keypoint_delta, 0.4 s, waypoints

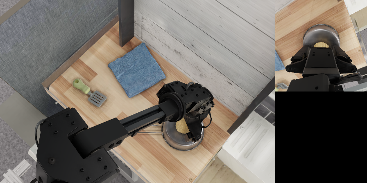R 102 714 217, -1 100 -1, 33 0 -94, 55. Camera 761, 0 93 38, 100 0 0

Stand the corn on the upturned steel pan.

R500470499501500505504500496
